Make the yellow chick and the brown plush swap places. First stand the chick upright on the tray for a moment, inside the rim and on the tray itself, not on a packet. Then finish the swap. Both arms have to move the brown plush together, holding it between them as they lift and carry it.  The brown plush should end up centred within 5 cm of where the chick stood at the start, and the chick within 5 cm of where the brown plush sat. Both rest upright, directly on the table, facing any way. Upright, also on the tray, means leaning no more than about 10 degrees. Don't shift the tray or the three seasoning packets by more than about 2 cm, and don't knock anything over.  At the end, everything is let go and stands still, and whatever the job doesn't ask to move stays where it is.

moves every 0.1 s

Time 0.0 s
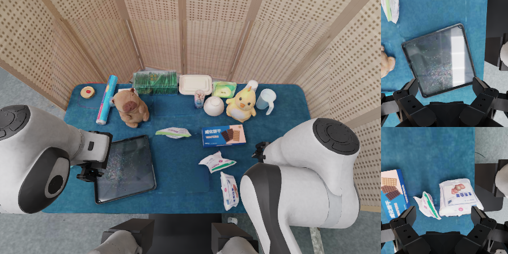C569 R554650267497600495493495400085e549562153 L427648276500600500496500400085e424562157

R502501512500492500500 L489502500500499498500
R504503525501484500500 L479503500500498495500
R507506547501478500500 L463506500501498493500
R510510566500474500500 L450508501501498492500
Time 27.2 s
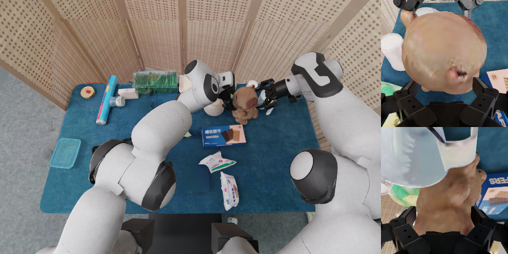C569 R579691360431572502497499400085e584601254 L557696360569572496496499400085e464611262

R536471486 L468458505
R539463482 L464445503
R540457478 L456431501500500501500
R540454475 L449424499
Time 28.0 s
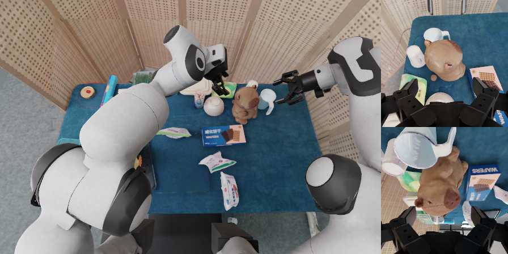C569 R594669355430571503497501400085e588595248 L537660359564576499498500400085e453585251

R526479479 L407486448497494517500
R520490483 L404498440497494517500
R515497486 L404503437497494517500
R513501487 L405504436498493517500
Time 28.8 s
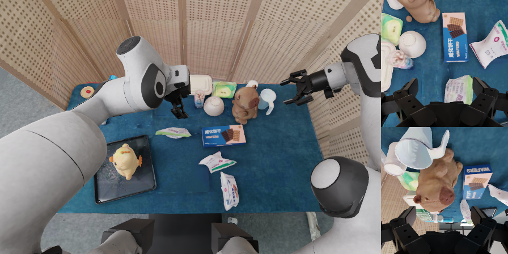C569 R599665352430571503496501400085e589594247 L492658329538593498506495400085e437560222

R505499493 L412501439501493515500
R501499495 L413502440501493514500
R498500497 L413503441501493514500
R497500498 L413505441501493514500
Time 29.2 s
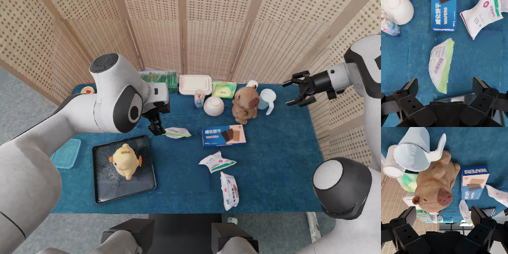C569 R600664350430571503496500400085e590593246 L470659313523597499511496401085e428555206

R497501499 L414506441501493514500
R498501501 L415507441501493514500
R498502502 L416508440501493513500
R499502502 L417508439500493513500
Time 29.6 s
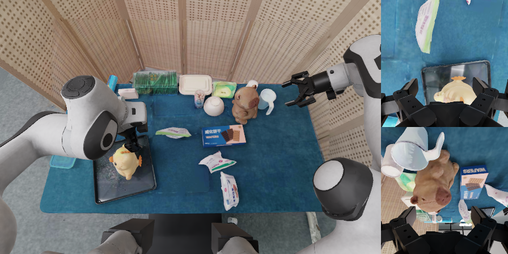C569 R599664350430571502496499400085e589593246 L447661299509600499517498401085e421554190

R500501503 L430507447500494511500
R501501503 L442506455500495508500
R501501503 L463503470501497505500
R502501503 L477502481501498503500
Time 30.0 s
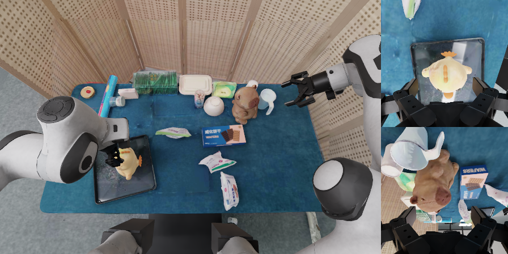C569 R599665350430571502497499400085e589593246 L434663288502600499520499402085e418556178

R502501503 L486501489
R501501502 L489501493
L489501495
L489501495
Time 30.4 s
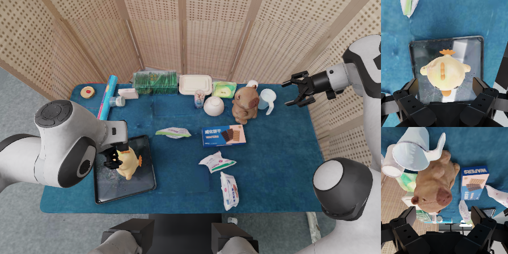C569 R599665350430572503496500400085e589593246 L432663287500600500520500402085e417556176

L490501496
L493500497
L496500498
L498500499
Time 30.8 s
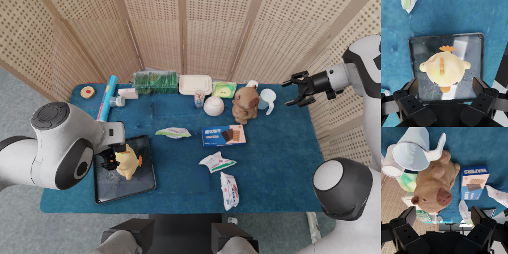C569 R600665350430572503496500400085e589593246 L430663286500600500521500402085e417556175

hold
hold
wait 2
L501516501
L501531502
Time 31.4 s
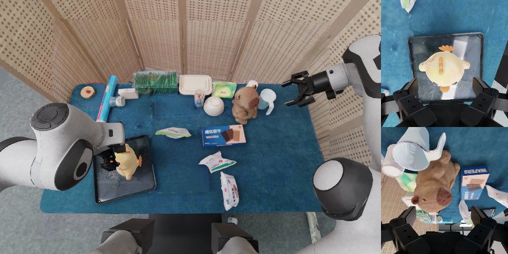C569 R599665350430572503496500400085e589593246 L430664285500600500521500402085e417556175

L501546503
L501556505
L501550506
L501540507
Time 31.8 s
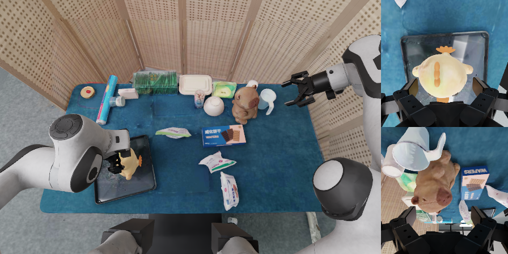C569 R599665350430572503496500400085e589593246 L430677284500600499522500402085e419555181

L501525508
L501513509
L501506508
L501504507
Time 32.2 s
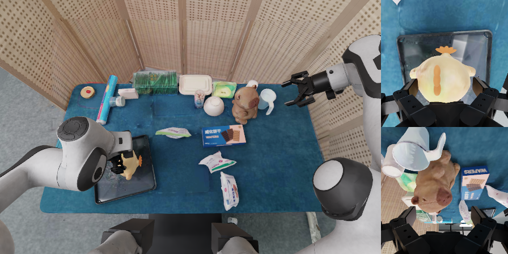C569 R599665350430572503496500400085e589593246 L430681284499600499522499402085e420554186

L501503507
L501503507
L501503506501500499460
L501502505500500499460
